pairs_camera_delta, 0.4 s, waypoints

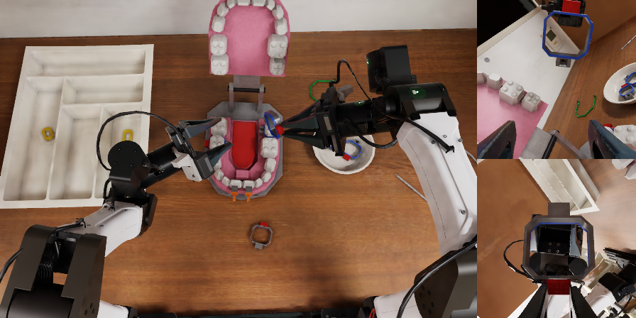R 89 -54 693, -90 11 41, 31 82 48, 16. L -33 -48 750, 88 -46 16, 37 85 38, 52. Camera 906, 1 -36 -93

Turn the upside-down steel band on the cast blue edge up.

R: position x=+0 y=+3 z=-2 rotation rx=-3.6 ry=-0.2 rz=+1.8 grip=-15 | L: position x=+50 y=-5 z=+1 rotation rx=+5.0 ry=+1.9 rz=+7.2 grip=-1
